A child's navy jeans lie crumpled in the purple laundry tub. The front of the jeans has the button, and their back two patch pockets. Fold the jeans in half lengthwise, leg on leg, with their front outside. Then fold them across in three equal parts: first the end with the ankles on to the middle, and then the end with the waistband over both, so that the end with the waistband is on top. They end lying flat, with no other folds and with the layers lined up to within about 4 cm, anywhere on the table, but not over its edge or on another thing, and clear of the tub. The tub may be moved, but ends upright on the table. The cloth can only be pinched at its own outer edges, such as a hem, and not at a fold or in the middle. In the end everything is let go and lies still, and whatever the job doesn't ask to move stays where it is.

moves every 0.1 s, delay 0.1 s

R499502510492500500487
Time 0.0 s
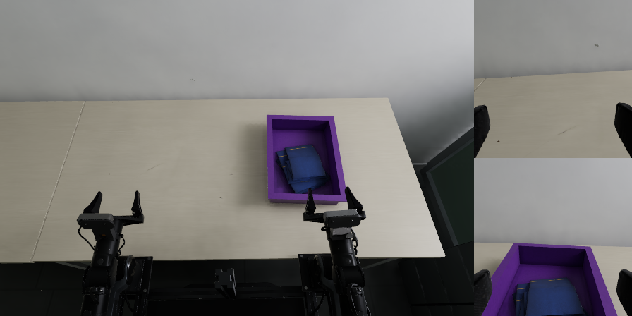C561 R564683325499506600600498501100 L411687325496510599600507503100

R498503520485500500487
R497501528480500501481
R496498531480499502487
R496499532480500502481
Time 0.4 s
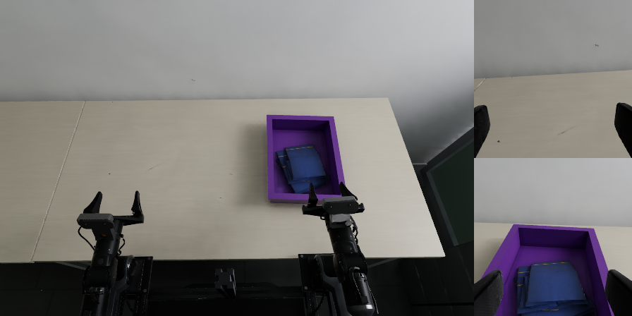C561 R564685331498525597600498502079 L411687325496510599600507503100

R496502531479500501487
R497506530477500501489
R497508530476501500495
R497509530476501499495
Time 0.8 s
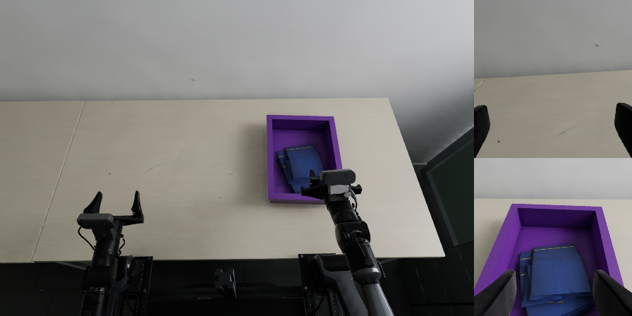C561 R563685341498547588600501502060 L411687325496510599600507503100

R497510530476501499500
R498511529476501498500
R498511529476500498500
R497510526477500499495
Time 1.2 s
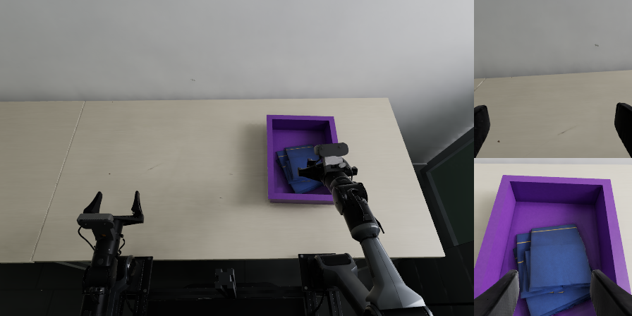C561 R562688351499569572600500501057 L411687325496510599600507503100

R497510522480500499495
R497508518483500500500
R498506511489500500500
R498505509491499500500
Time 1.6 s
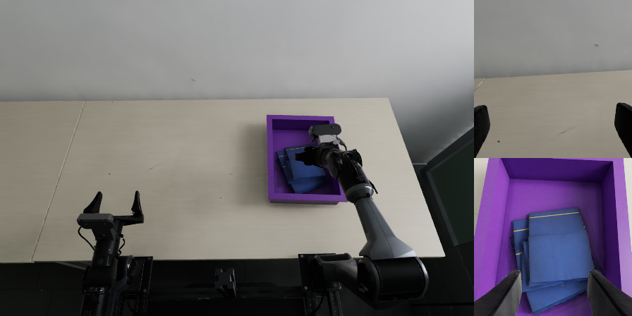C561 R561690358500583556600500500052 L411687325496510599600507503100

R499505508492499500500
R499504509492499500500
R498504508492499500500
R499504508492500500500
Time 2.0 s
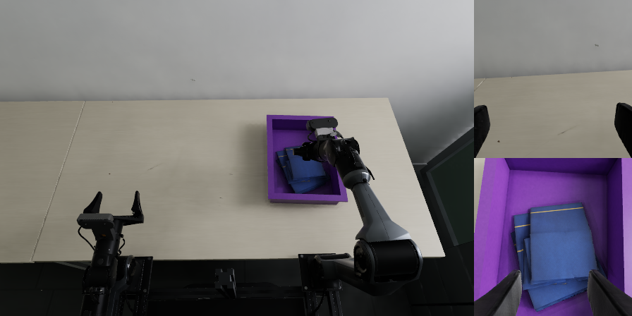C561 R561691361499587548600500501052 L411687325496510599600507503100

R500504508492500500500
R500504507493500500500
R500504504495500500500
R501503501
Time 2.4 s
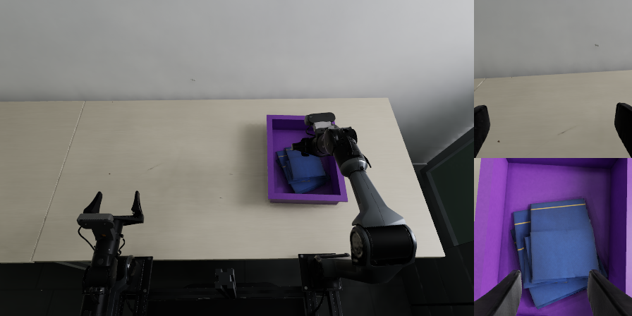C561 R560692364499591542600500501052 L411687325496510599600507503100

R501502500
hold
hold
hold
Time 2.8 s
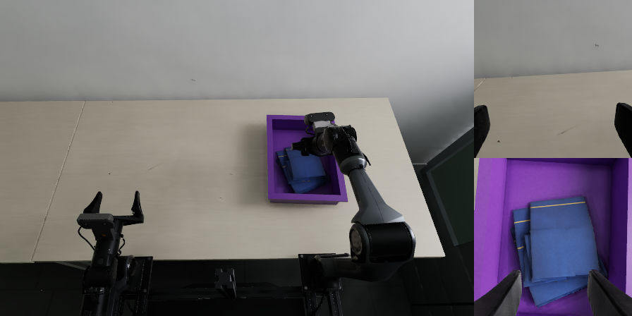C561 R560692364499591541600500501052 L411687325496510599600507503100

hold
hold
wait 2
R496505506500492497500
R493510511499484495500
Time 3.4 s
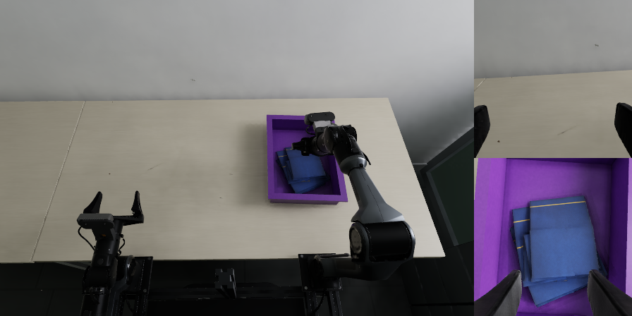C561 R560693364499592540600500502052 L411687325496510599600507503100

R490514515498479493494
R489514517499477493494
R489513519499476493495
R488513519499476493500
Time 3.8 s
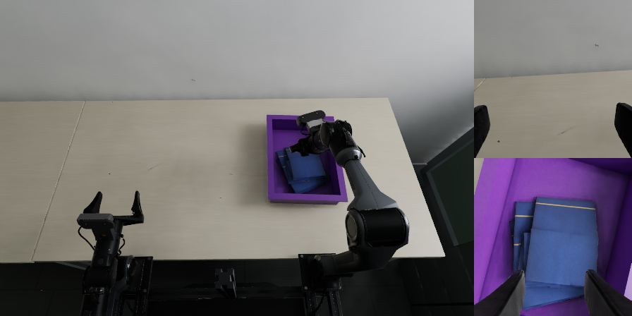C561 R559698368497593535597494523047 L411687325496510599600507503100

R487513519499475493500
R487513517499475492500
R487513517499475492495
R487514516499476492495
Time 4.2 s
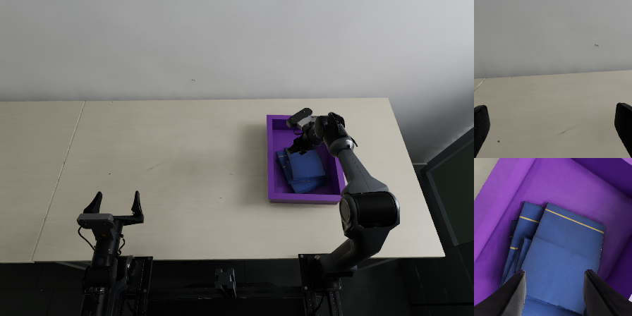C561 R556703374496595532587488549044 L411687325496510599600507503100

R487514516498476493500
R487515515498476493500
R487514514497476493500
R487514514497476492500
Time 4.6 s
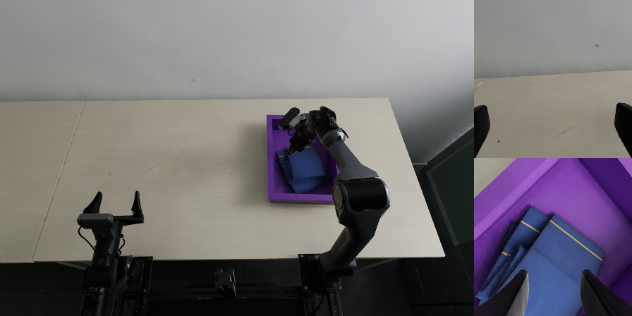C561 R553708380495596529570483570041 L411687325496510599600507503100

R487514514497476492494
R487515514497475492494
R488515513497475492495
R489515513497475492500
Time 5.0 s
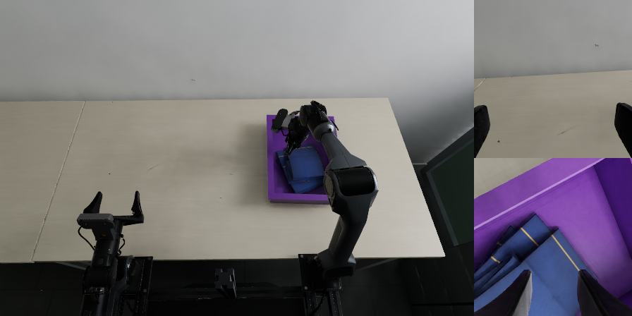C561 R549713385495597524547481586035 L411687325496510599600507503100

R489514513497475492500
R490514514498475491500
R491513513498477491500
R492511511498480492500
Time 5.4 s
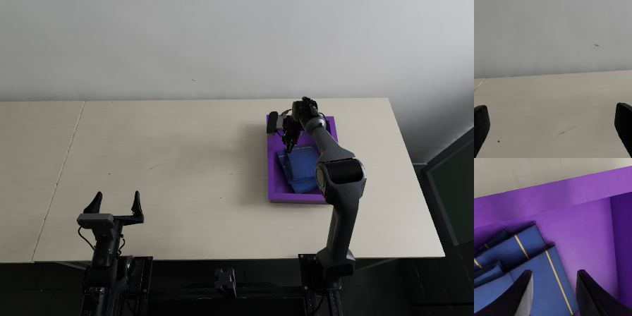C561 R546718391496598520522481596034 L411687325496510599600507503100

R494509508498483493500
R496505504498489495500
R497504503499491496494
R497504503499491496494
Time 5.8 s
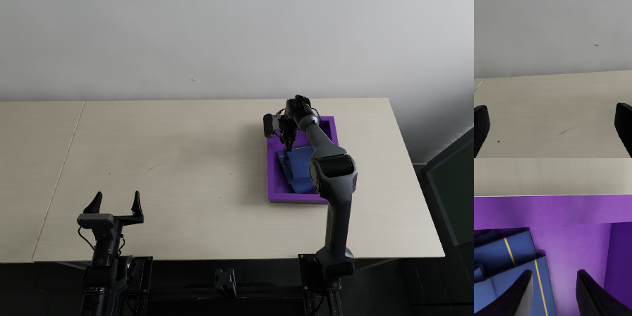C561 R544721394498598518505482598033 L411687325496510599600507503100

R496504504499490496500
R496505504499490495500
R496505504499490495500
R497503502499492496500
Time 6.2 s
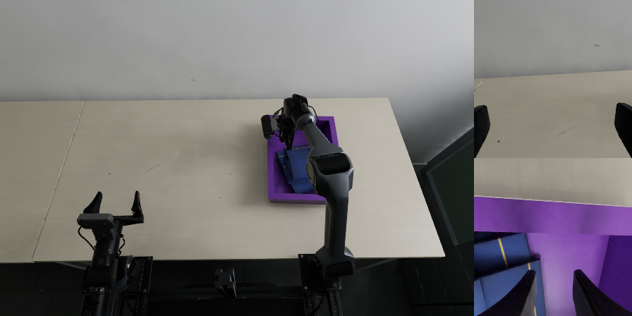C561 R543723396499599517495483598029 L411687325496510599600507503100

R498501500499495497500
R499500499500497498500
hold
hold
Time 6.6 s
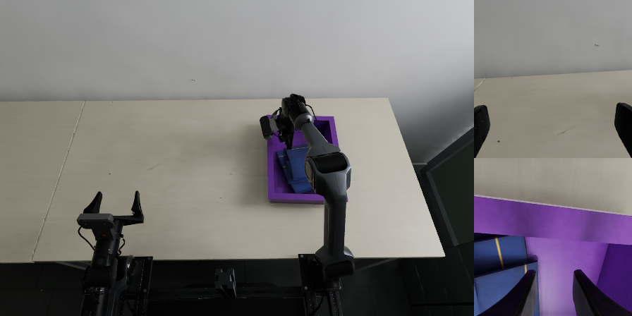C561 R542724397500599516490484598029 L411687325496510599600507503100

hold
hold
hold
hold
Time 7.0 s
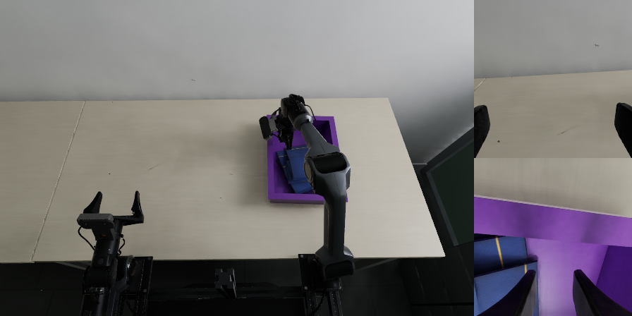C561 R542724396501599516489484598029 L411687325496510599600507503100

hold
hold
R500498500
R500498500
hold
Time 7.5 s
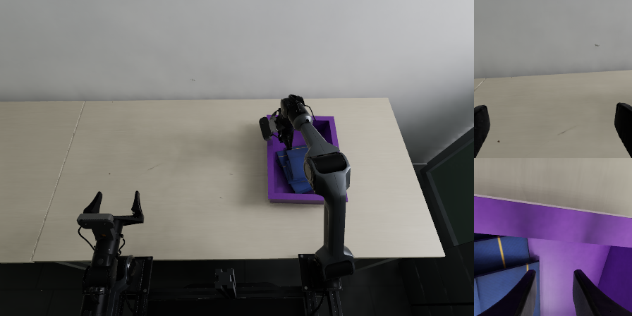C561 R542724396501599516488485598029 L411687325496510599600507503100

hold
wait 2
R500509497495498503500
R500519493490496506500
R500526490488495509500
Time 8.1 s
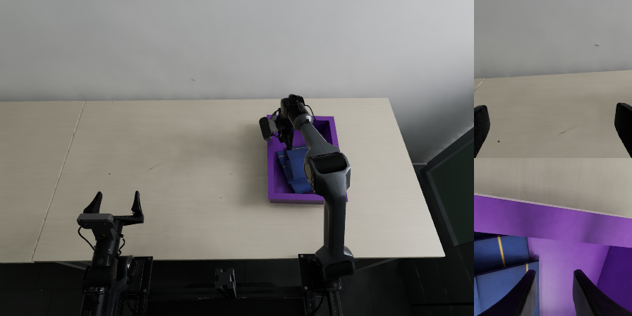C561 R542724396500599514486486598029 L411687325496510599600507503100

R501531488487496512500
R501530490489497510495
R501529491491498508495
R500527491492499504500
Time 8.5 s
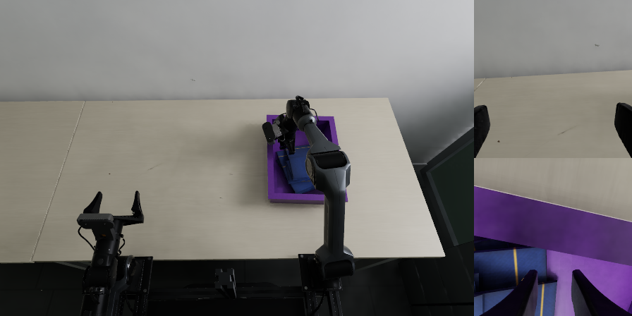C561 R542732392491600503483496598027 L411687325496510599600507503100

R500526491493499503500
R500519493495500502500
R500513495496501502500
R500507498498501501476
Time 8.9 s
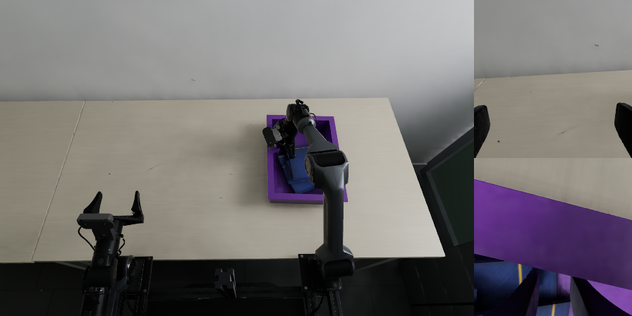C561 R543739390489599496480502598024 L411687325496510599600507503100

R500505499499501501476
R500505499499501502489
R500505499499501502489
R500504500499501501489
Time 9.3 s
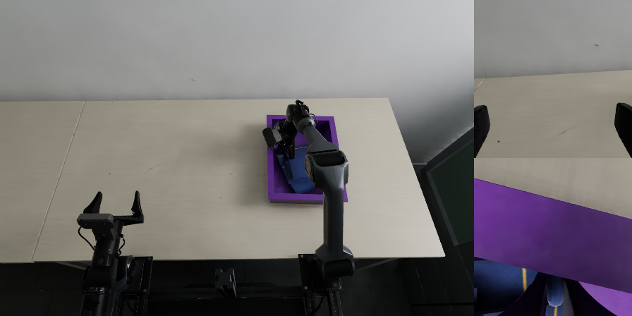C561 R543740390488599496480502598012 L411687325496510599600507503100

R500482503504499503490
R499461506508497506490
R498442508513496508490
R497430511516495509490
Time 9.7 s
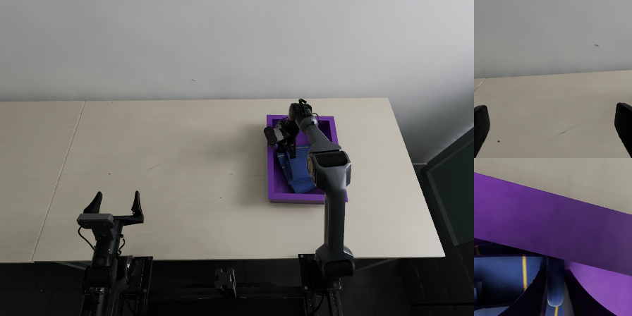C561 R542735390485599498479498598012 L411687325496510599600507503100

R498449508512497506490
R498472505507498503490
R499490501
R499495500
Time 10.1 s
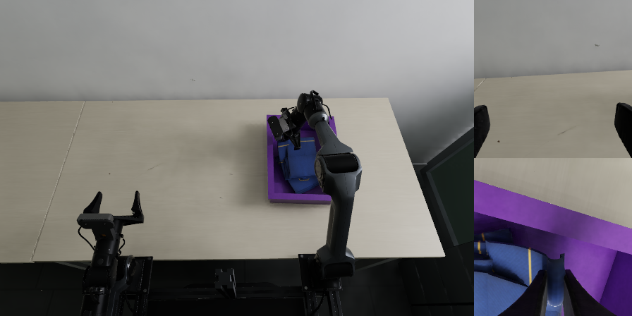C561 R542721393479597509477486596012 L411687325496510599600507503100

R499495500
R499495501
R499495501
R499496501
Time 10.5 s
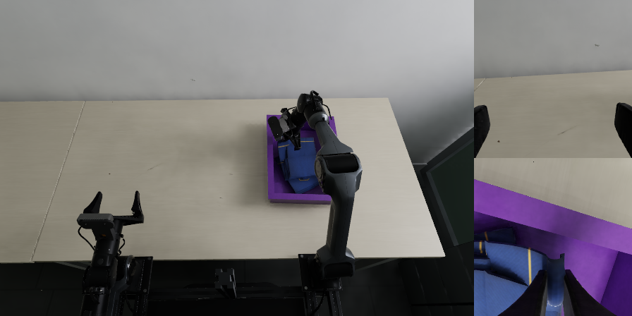C561 R542721392479597509476486596012 L411687325496510599600507503100

R500497500
R500498500
hold
hold
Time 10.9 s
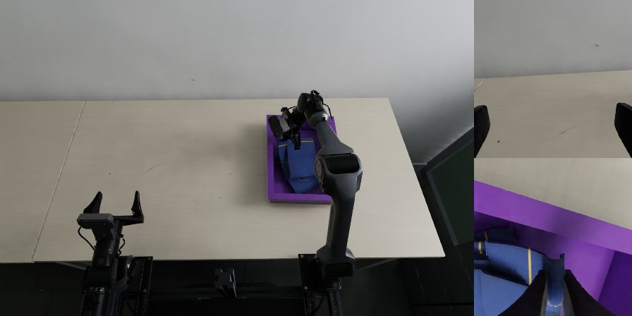C561 R542720392478597510476485596012 L411687325496510599600507503100

hold
hold
R502488498503506503490
R505475495506513506490
R507464495510518508490
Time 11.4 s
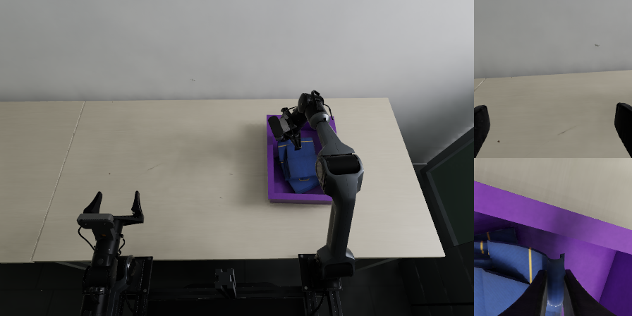C561 R542719392478597510477485596012 L411687325496510599600507503100

R509460497511521509490
R509460497512521509490
R508461497511521509490
R508462497511521508490
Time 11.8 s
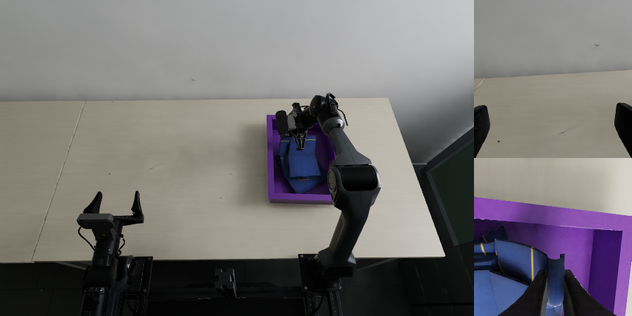C561 R545705389473592527499472596012 L411687325496510599600507503100

R509461497511521509490
R509461497511522509490
R509460497511522509490
R509459497512522509490
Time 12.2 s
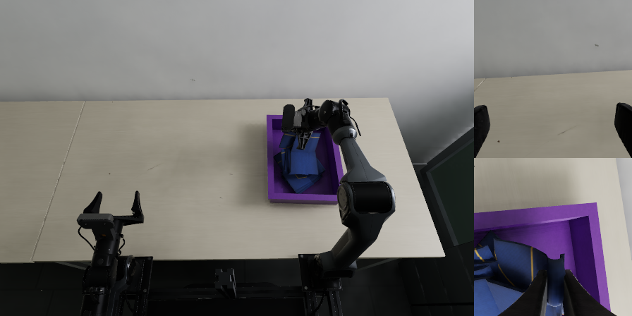C561 R547693386473586544522461590012 L411687325496510599600507503100

R510459497512522509490
R511458497512521509490
R512456496512520509490
R513453495512519507490
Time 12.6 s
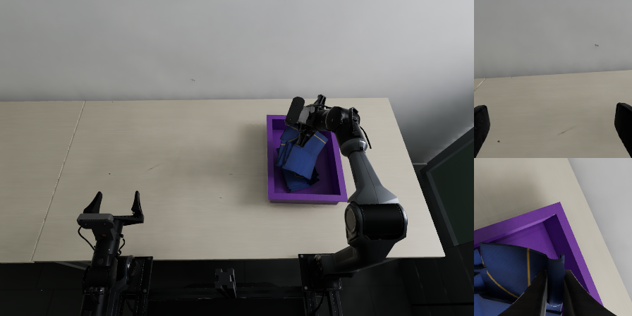C561 R549681384476578558543455578012 L411687325496510599600507503100

R513450495513519505490
R515445494514518501490
R514441493515517499490
R515435493515517497490
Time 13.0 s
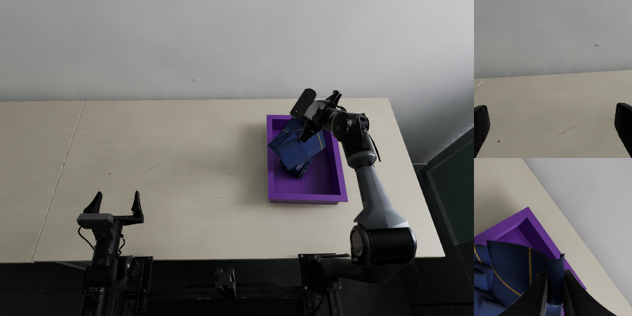C561 R553664380486568572562449560012 L411687325496510599600507503100

R515430492516517497490
R516430491515518497490
R517431490515518497490
R517431489515518497490
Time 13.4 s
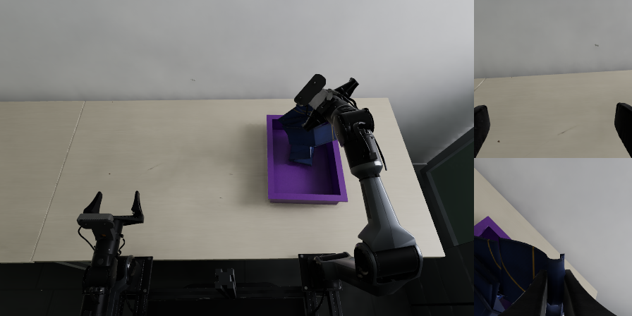C561 R557643377503556583568438539012 L411687325496510599600507503100

R517431488516518497490
R517430488516518497490
R518430487516518497490
R518431488517518496490
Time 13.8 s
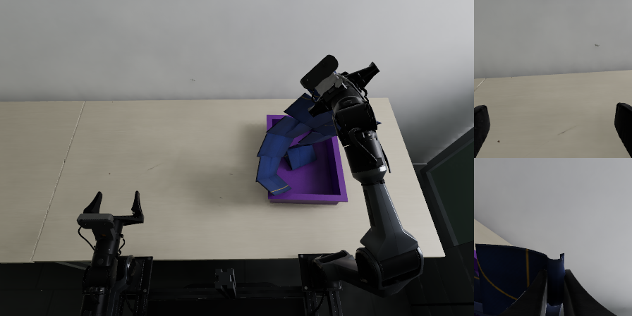C561 R562621373520542589571431516012 L411687325496510599600507503100

R517434490517517496490
R516435491519515496490
R515435491521513495490
R511455494515509496490
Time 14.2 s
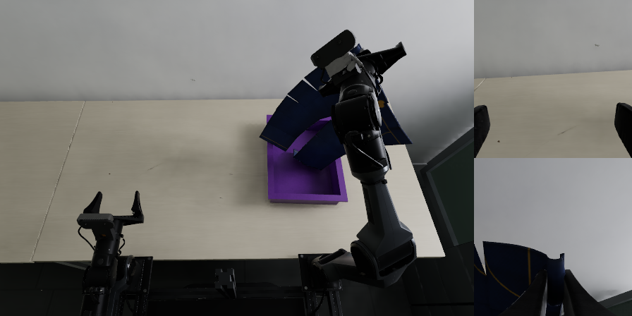C561 R566599368536524590569428492012 L411687325496510599600507503100

R506476498509506498490
R502491502504503499490
R499497504
R499497504
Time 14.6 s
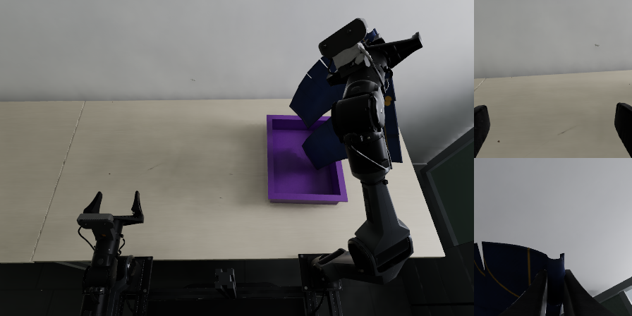C561 R569591367541515590566427482012 L411687325496510599600507503100

R499497503
R500497503
R500497502
R500497501
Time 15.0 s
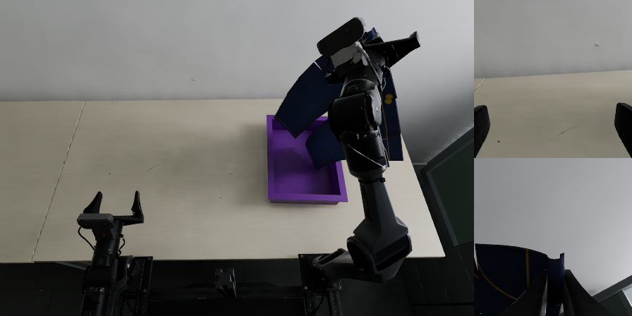C561 R568591367542514590566427480012 L411687325496510599600507503100

R500497500
R500498500
hold
hold
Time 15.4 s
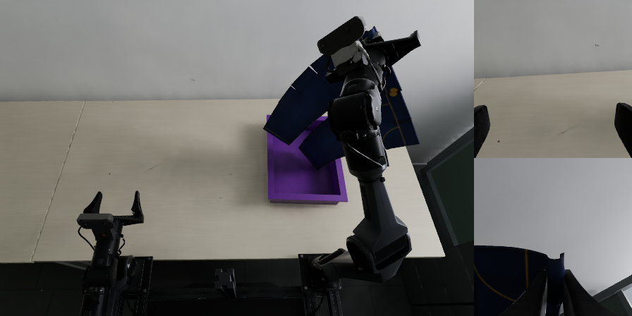C561 R568591368542513590566427480012 L411687325496510599600507503100

hold
hold
hold
hold
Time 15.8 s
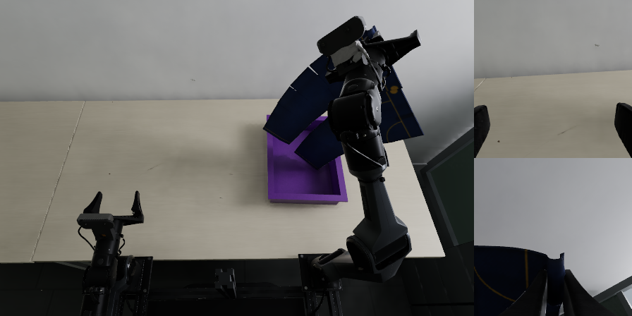C561 R568590368542513590566427480012 L411687325496510599600507503100

hold
hold
hold
hold
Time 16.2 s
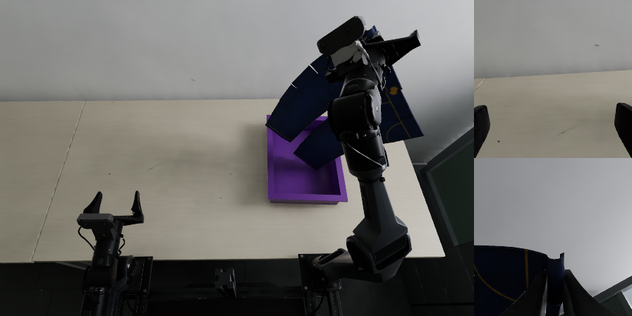C561 R568590368542513590566427480012 L411687325496510599600507503100

hold
hold
hold
hold
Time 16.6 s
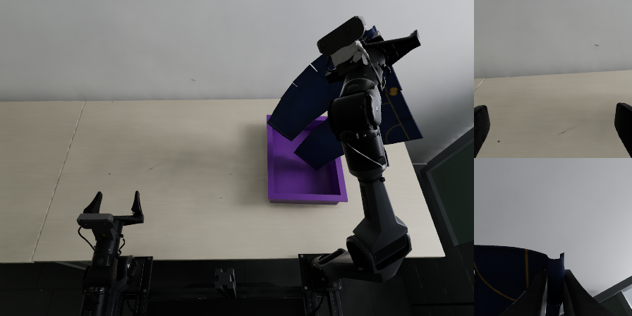C561 R568590368542513590566427480012 L411687325496510599600507503100

hold
hold
hold
hold
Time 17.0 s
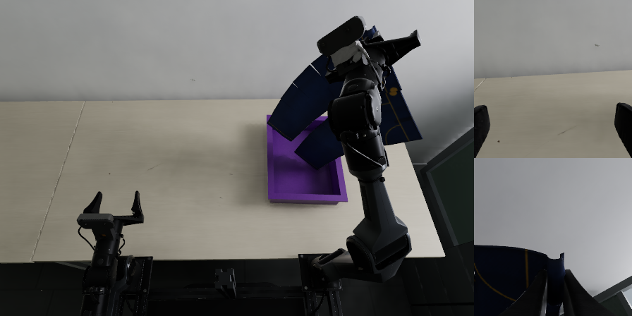C561 R568591368542513590566427480012 L411687325496510599600507503100

hold
hold
hold
hold
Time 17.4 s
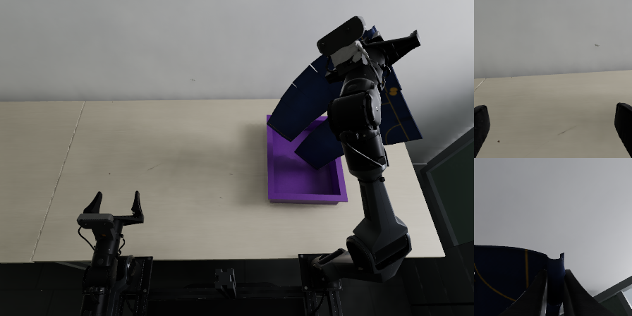C561 R568591368542513590566427480012 L411687325496510599600507503100

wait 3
R502513507498502503490
R504526515495504507490
R505534520494506509490
R505540524493507510490
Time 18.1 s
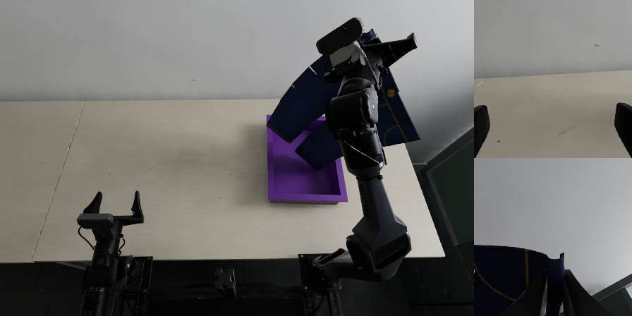C561 R569593369543515589567428480012 L411687325496510599600507503100

R505544525492507511490
R506545524492506512490
R509544522492507512490
R511544521492507512490
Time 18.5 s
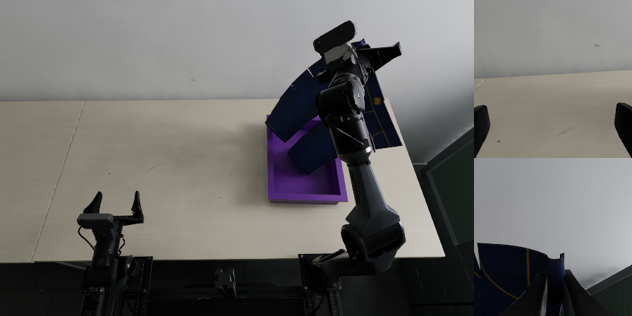C561 R570605377547525585572434479012 L411687325496510599600507503100

R511542520492507512490
R516542518491507510490
R520541516491508509490
R523540514491508508490
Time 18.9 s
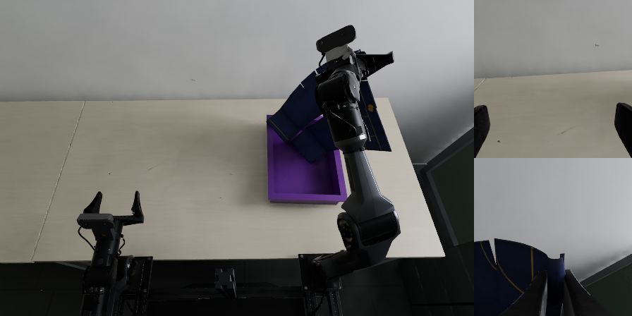C561 R575619384550538578578442478012 L411687325496510599600507503100

R526538512490508507490
R529537511490507507490
R531537510490507506490
R522527506492505504490
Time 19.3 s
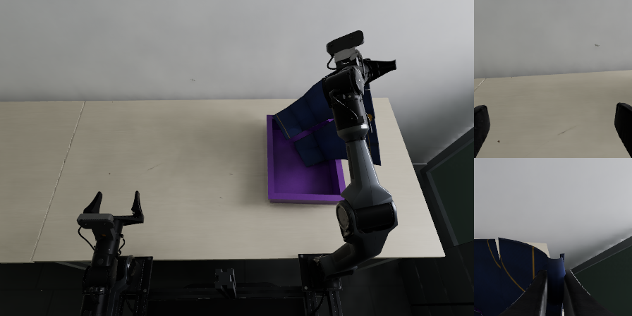C561 R584630388553548570580446476012 L411687325496510599600507503100

R521527505492504504490
R523530506491504505490
R528535507490505506490
R521528505492504504490
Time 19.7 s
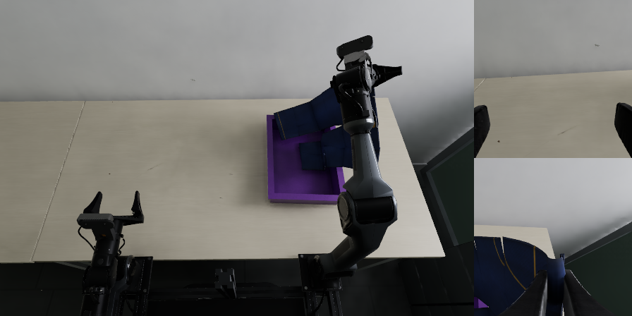C561 R592639390555556563582448475012 L411687325496510599600507503100

R519528505492503504490
R521530504492503505490
R524536505490503506490
R518528504492502505490
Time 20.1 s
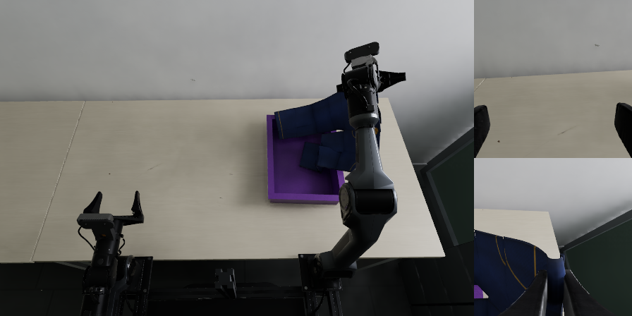C561 R599648391555563555583449476012 L411687325496510599600507503100

R517528505493501505490
R519530504492502505490
R523534505491502506490
R518527504493501504490
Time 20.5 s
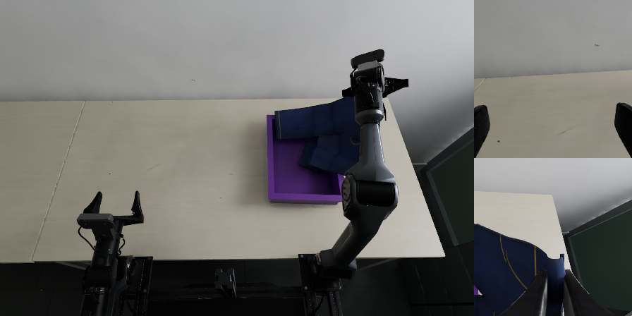C561 R606658393553570548584452477012 L411687325496510599600507503100

R517529503493501505490
R517532503493501506490
R520537504492501506490
R515529503493501505490
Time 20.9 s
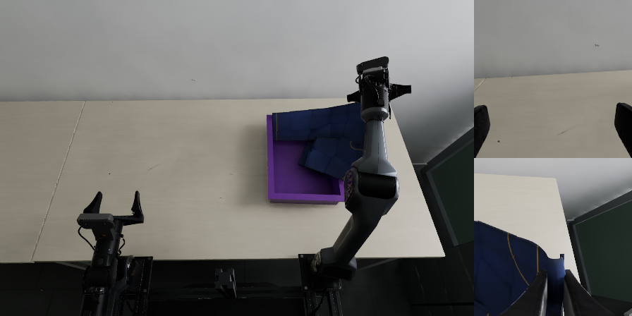C561 R612666394551575542586454478012 L411687325496510599600507503100

R514530503494500505490
R515532503495499506490
R517538503494499506490
R513531501495499505490
